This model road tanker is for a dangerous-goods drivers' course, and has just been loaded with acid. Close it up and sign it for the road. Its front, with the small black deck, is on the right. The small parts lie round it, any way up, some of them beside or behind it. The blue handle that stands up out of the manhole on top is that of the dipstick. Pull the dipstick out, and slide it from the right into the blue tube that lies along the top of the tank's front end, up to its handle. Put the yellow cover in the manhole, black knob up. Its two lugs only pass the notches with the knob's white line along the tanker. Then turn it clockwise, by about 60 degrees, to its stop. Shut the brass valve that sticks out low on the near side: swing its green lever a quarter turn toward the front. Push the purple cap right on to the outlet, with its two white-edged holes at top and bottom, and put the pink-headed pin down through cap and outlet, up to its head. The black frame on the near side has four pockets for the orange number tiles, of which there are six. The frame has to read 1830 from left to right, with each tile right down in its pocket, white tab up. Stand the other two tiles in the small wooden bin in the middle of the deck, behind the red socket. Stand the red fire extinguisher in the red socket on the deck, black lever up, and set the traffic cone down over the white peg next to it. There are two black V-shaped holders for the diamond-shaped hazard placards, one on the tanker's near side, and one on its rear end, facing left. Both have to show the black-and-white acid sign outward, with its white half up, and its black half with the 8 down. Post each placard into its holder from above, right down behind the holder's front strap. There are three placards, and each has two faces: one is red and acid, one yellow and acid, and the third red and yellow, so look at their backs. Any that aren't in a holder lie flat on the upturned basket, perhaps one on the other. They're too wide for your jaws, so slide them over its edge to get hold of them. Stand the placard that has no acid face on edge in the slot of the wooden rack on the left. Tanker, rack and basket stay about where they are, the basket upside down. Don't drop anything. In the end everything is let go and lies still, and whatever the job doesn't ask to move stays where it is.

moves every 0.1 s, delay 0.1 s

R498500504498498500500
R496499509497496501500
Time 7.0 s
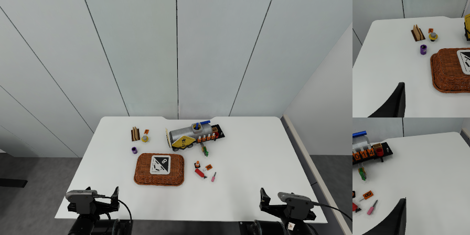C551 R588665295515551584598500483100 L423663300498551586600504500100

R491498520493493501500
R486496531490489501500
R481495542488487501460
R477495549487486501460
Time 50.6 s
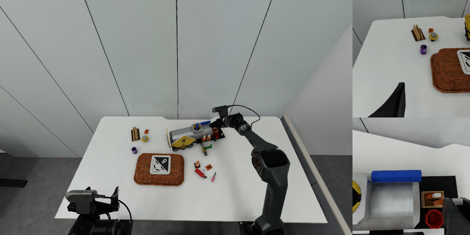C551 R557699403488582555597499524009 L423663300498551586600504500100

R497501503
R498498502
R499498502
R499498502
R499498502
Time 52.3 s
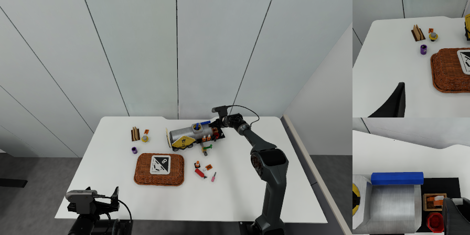C551 R556700404486582556597500524009 L423663300498551586600504500100

R500509497
R500510496
R500510496497500499492
R500513496
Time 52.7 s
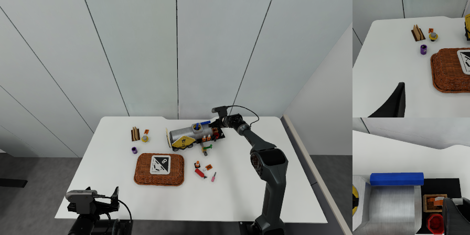C551 R556701404486582556597500524009 L423663300498551586600504500100

R500516496
R500520497
R500523497
R501526497
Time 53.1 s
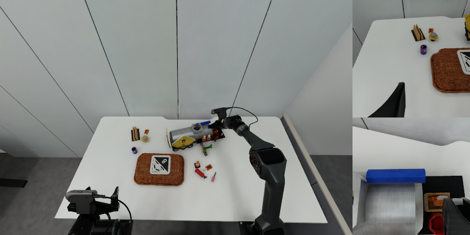C551 R556705404486582555597500524009 L423663300498551586600504500100

R501527497
R501524497
R501522497500500499492
R501517497
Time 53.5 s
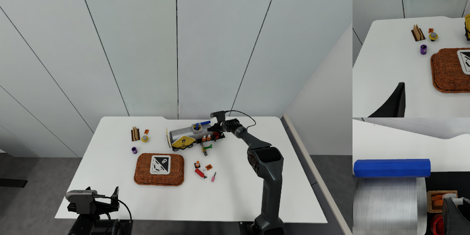C551 R556712404486583555597500524009 L423663300498551586600504500100

R501513497
R501509497
R501506496
R501505496
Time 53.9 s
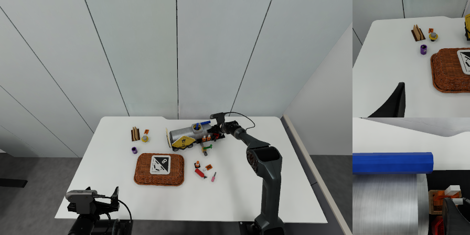C551 R556715404486582556597500525009 L423663300498551586600504500100

R501505496
R501505496
R501505496
R501504496
R501502498
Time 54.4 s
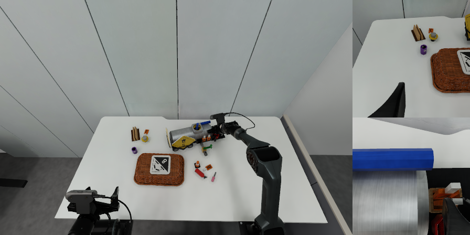C551 R557716404487582555597500524009 L423663300498551586600504500100

hold
hold
R500501499499500500514
R500501499499500500509
R500501499500500500506
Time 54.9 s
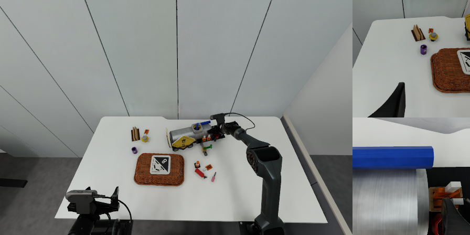C551 R557716403487582555597499524011 L423663300498551586600504500100

hold
hold
hold
R501493497
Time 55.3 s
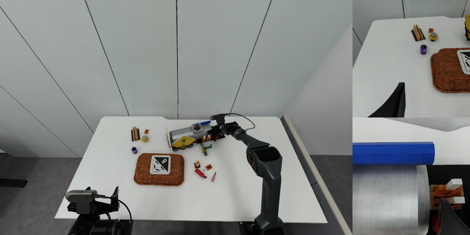C551 R557717403487583554597500524018 L423663300498551586600504500100

R502488493
R504476486
R505464480
R498454467500500500506
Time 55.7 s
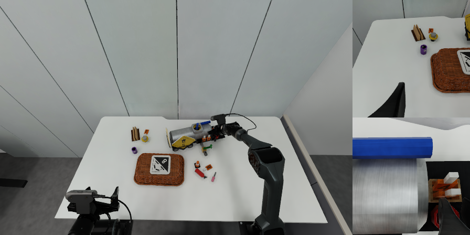C551 R557713400487583554597499524018 L423663300498551586600504500100

R491450455499500500506
R481455448
R472461446
R472474454
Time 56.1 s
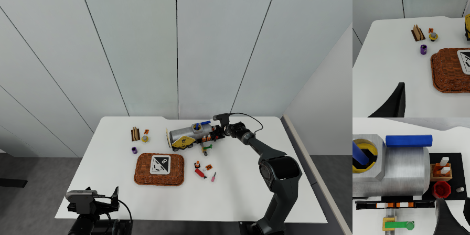C551 R555698387487583555597499524023 L423663300498551586600504500100

R476484462500500500500
R482500481
R486512496
R491515506
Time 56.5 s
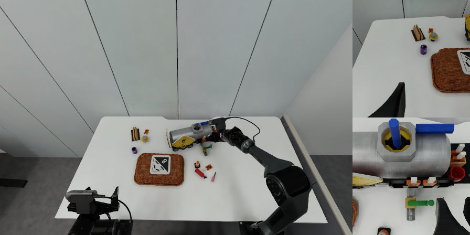C551 R547693377487583555597499524023 L423663300498551586600504500100

R493516509
R494510506
R495503504
R496499504
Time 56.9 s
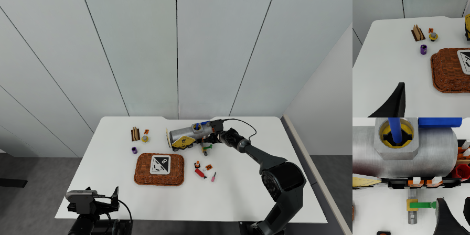C551 R546698378488583554597499523023 L423663300498551586600504500100

R496498503
R496498503
R496498503
R496498502
R497498502
R498499501
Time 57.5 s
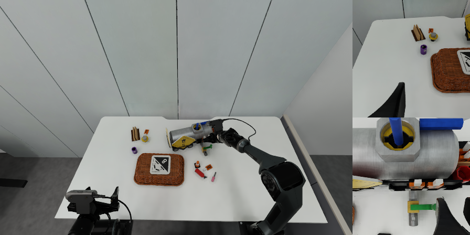C551 R546698378488583555597499524023 L423663300498551586600504500100

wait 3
R499502501
R498504503501499500500
R497507506
R496508507
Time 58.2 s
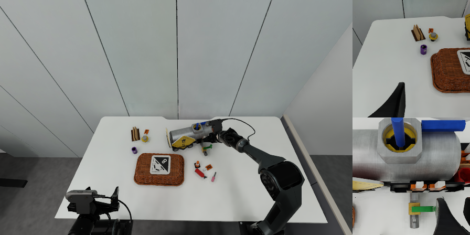C551 R545699379487582555597499524023 L423663300498551586600504500100

R496512510
R496515512
R496518513
R497519513
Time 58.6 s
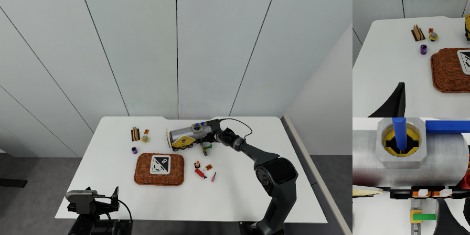C551 R543703383487582555597499525023 L423663300498551586600504500100

R498516511
R500512510
R501506506
R502502504
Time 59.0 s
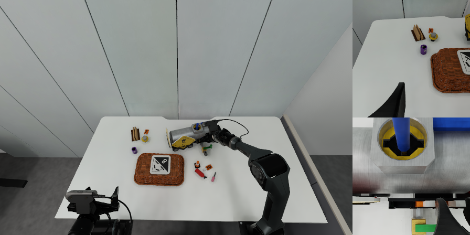C551 R542708385487582555597499526023 L423663300498551586600504500100

R502500502
R503499501
R503499501
R503500501
R502500500
R502500500
R502500500500500501477
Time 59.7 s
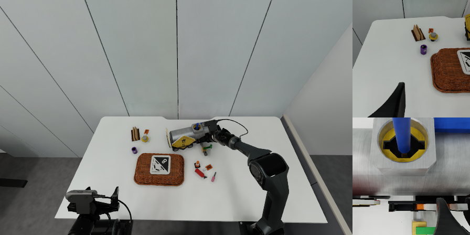C551 R542709386486582555597499526023 L423663300498551586600504500100

R502500500500500501477
R500500500500500501490
R499500499500500500492
R499500499500500500492
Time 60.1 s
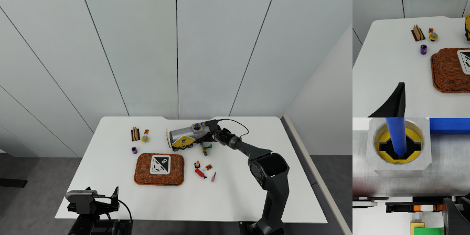C551 R543709387486582556597499525009 L423663300498551586600504500100

R499500499500500500492
hold
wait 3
R500493499
R500485499
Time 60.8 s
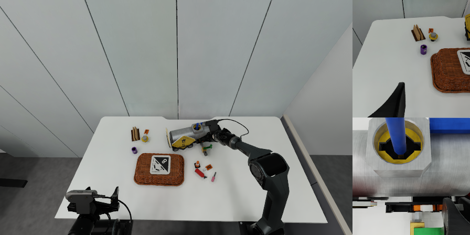C551 R543709387486582556597499525009 L423663300498551586600504500100

R500469499
R500455499501500500492
R493439497505500502492
R486431495508500504492
